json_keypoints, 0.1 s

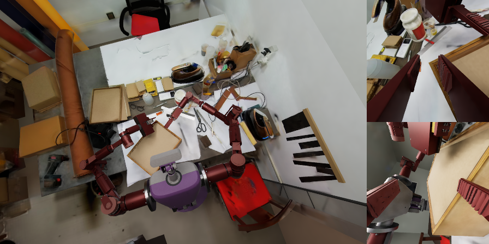R 406 -30 246, -61 79 -7, 27 12 -96, 90. L 489 45 203, 29 -67 -69, -96 -19 -22, 26. Camera 139 -80 1417, 22 -7 -97, -29 -96 0
{"right": {"points": [479.4, -125.0, 254.2, 391.4, -36.9, 298.2, 420.9, -23.7, 192.9]}, "left": {"points": [454.3, 124.8, 285.5, 466.9, 40.4, 198.1, 511.0, 49.0, 208.2]}}

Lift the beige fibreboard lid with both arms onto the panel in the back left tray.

{"right": {"points": [479.7, -124.8, 246.7, 392.3, -34.4, 288.1, 423.4, -24.7, 180.9]}, "left": {"points": [451.5, 126.0, 282.9, 464.8, 42.2, 194.9, 509.2, 51.1, 205.4]}}
